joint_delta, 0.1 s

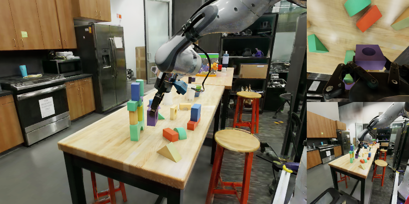R joints -4 3 -1 -130 19 149 -48, 593 -31 126, 29 16 -94, -46 89 1, 76. Camera 88 580 424, 61 -74 -30, -77 -63 -1

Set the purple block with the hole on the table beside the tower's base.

R502538507489528552472460
